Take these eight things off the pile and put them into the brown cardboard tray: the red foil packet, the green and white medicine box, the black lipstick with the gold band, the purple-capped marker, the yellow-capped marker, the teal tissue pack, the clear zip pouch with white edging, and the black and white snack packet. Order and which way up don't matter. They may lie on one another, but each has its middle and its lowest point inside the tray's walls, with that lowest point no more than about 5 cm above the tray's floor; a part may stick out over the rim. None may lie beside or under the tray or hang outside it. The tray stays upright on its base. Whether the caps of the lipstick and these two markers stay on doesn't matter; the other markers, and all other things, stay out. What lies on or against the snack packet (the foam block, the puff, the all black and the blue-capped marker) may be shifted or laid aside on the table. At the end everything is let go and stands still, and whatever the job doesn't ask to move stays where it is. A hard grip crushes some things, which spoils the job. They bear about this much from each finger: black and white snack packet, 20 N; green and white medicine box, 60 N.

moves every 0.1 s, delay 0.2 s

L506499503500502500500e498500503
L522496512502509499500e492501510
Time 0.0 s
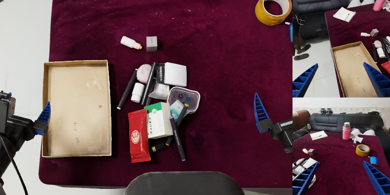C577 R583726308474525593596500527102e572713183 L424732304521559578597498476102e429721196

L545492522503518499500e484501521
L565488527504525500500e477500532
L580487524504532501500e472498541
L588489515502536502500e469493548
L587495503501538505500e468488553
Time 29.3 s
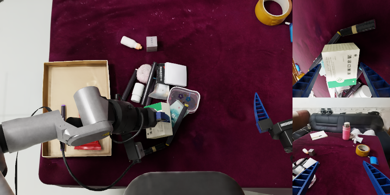C577 R583726308474525593596500527102e572713183 L508776295555584505417555492088e414693265

L502505499
L502505499
L502506499
L502505499
L501503499
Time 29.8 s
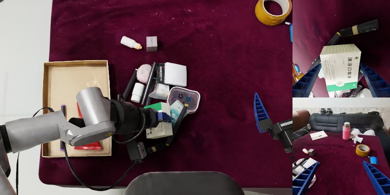C577 R583726308474525593596500527102e572713183 L509778295555584505417555492088e415695265

hold
hold
hold
L500501499500500501460
L500500499500500501460
L500500499500501500460
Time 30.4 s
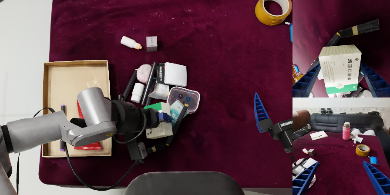C577 R583726308474525593596500527102e572713183 L510779295554584505417555492081e416695265

L501499500500500500460
L500500501500500500460
L500499501500500500460
L499484501
L498468502
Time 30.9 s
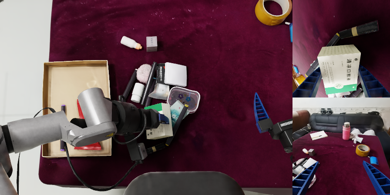C577 R583726308474525593596500527102e572713183 L510779295554584505416554492068e416694266

L490461508501501506490
L482463512500501512490
L476467517500502516490
L472471519500502518490
L474476518500501516490
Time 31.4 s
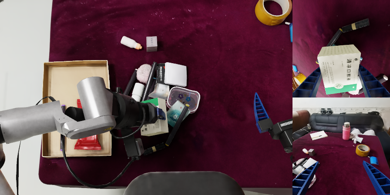C577 R583726308474525593596500527102e572713183 L504765297544590503410544492068e415686270

L477479517500501514490
L488488510500501508490
L498495504
hold
hold
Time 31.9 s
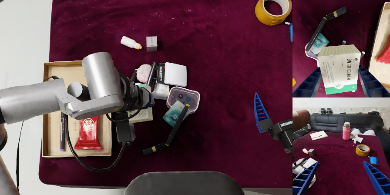C577 R583726308474525593596500527102e572713183 L494756304523597503403523494068e419675277

hold
L496502504500500501490e501501500
L487508516502500504490e502504500
L473516530503500508490e505507500
L459522538502500511490e506510500
L448525539501499513490e507512500
L441526534499499514490e507513499
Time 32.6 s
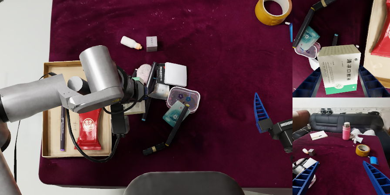C577 R583726308474525593596500527102e572713183 L487760312514599506401515496068e420677277

L439526525497499514490e507513499
L443523515496499512490e506512499
L454517507495499509490e505509498
L472511502497499506490e503506499
L490504500e501503500
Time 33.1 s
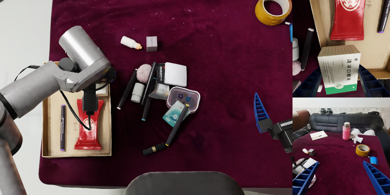C577 R583726308474525593596500527102e572713183 L461771327493600504400493497068e424682277

L498502499
hold
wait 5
L501502500
L501504500
L500506500
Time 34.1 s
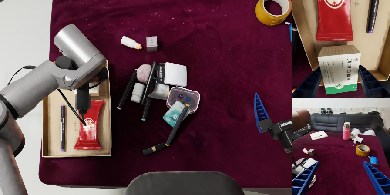C577 R583726308474525593596500527102e572713183 L454774327487599502401487497068e424684277

L499506499
L499505499e502493504
L500505499e502492505
L496503502
L497503502
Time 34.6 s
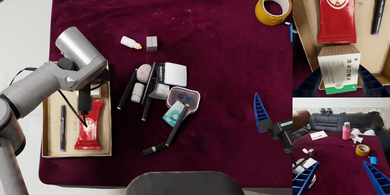C577 R583726308474525593596500527102e572713183 L455777327488599502401488497068e425684277

L499504500
L500505499
L499506499
L499506499e503496503
L500504499e503495503
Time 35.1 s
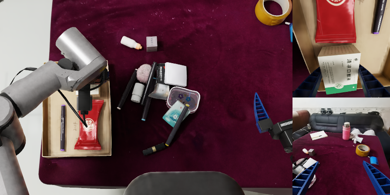C577 R583726308474525593596500527102e572713183 L454778328488599502401488496068e426683278

L498500501
L498499502
hold
hold
hold
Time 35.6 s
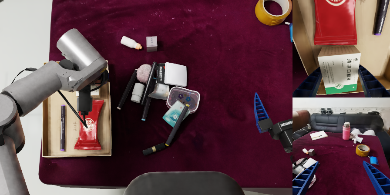C577 R583726308474525593596500527102e572713183 L454780327487599502401487497068e427683278

hold
L500500500500500500515
L500499500500500500515
L501483499500500500513
L502467498
L510460497503506498500
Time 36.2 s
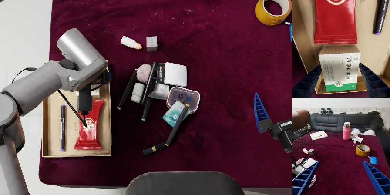C577 R583726308474525593596500527102e572713183 L454779327487599502401487497081e426681278

L519463494506511496500
L526469488507515495500e479474495
L530472486508517494500e482475495
L527477485508516495500
L524481487507514496500
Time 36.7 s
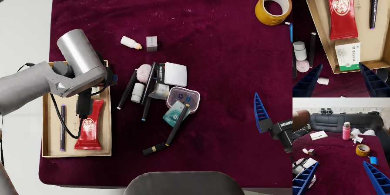C577 R583726308474525593596500527102e572713183 L461763324493599509401492509081e418672278

L513490493504507498500
L504496498
hold
hold
hold
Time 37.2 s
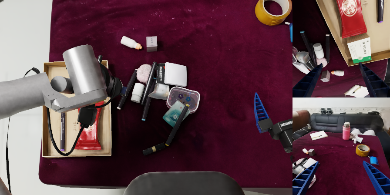C577 R583726308474525593596500527102e572713183 L470756319502598518404497526081e414667276

L505502499500501500500e503502502
L520511493500503501500e513509507
L540523483501505501500e527519513
L557531471501507501500e539526515
L569534461502510500500e547530514
L577530455503511498500e553531510
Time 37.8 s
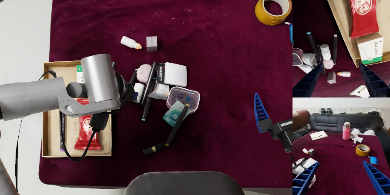C577 R583726308474525593596500527102e572713183 L481761315502598521405495530081e421672279

L576525451504511496500e553528505
L569517452504510495500e548524501
L554511457503508495500e538518498
L534506471501505496500e524511497
L512504487e509505498
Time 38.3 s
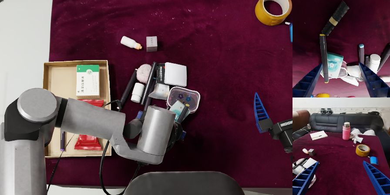C577 R583726308474525593596500527102e572713183 L516772293512596527410498544081e444684282

L502502497
L500502498
L500502498
L500501498
L500501498
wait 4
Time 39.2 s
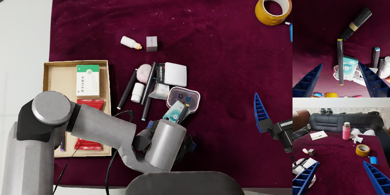C577 R583726308474525593596500527102e572713183 L521773288515595527412500547081e450687281

hold
L501504501500500500460
L501507502500500500460
L501508503500500500464
L501507503500500500484
L501506502501500500494e506495502
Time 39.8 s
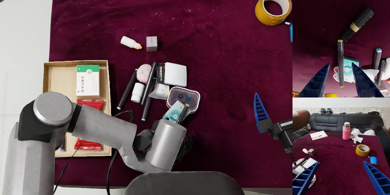C577 R583726308474525593596500527102e572713183 L521775288515595527412501547044e450687281

L501505502e506494503
L500504503
L500504503
L501504503
L501504502
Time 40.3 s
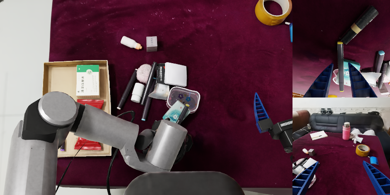C577 R583726308474525593596500527102e572713183 L522778289515595527412500547034e452687281

L501504502
L501504502
L500504502
L500505502
L501505502
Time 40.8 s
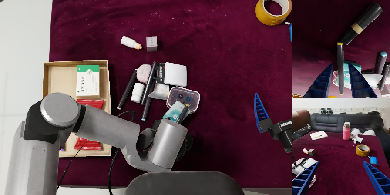C577 R583726308474525593596500527102e572713183 L522780290515595527412500547034e452688280

L501504502
L501503501
hold
hold
hold
